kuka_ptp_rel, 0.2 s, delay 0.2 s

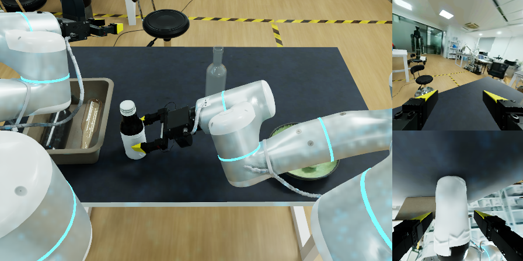R joints -59 39 -61 115 -1 92 149, 645 174 76, 1 91 -42, -100 1 0, 81. L joints 88 70 24 109 -3 89 2, 925 252 257, 72 -63 -30, -60 -78 18, 82. Camera 44 17 789, 66 -2 -75, -1 -100 1

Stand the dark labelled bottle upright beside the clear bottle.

R: PTP_REL {A1 0.89, A2 -0.69, A3 -0.56, A4 -0.24, A5 0.20, A6 0.57, A7 0.17}
R: GRIP(82.2)
